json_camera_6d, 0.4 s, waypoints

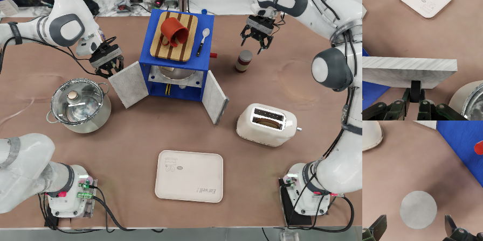R 346 -358 1090, -24 64 73, -81 -55 21, 85. L -277 -181 945, 29 64 71, -78 59 -21, 14. Camera 1036, 0 -35 -94
{"right": {"position": [0.346, -0.358, 1.090], "rotation": [-0.537, 0.535, -0.652, -0.808, -0.550, 0.214], "gripper": 0.085}, "left": {"position": [-0.277, -0.181, 0.945], "rotation": [0.554, 0.492, -0.671, -0.780, 0.589, -0.212], "gripper": 0.014}}

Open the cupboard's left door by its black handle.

{"right": {"position": [0.346, -0.359, 1.090], "rotation": [-0.537, 0.533, -0.653, -0.807, -0.551, 0.213], "gripper": 0.085}, "left": {"position": [-0.277, -0.182, 0.945], "rotation": [0.479, 0.498, -0.723, -0.830, 0.524, -0.190], "gripper": 0.000}}
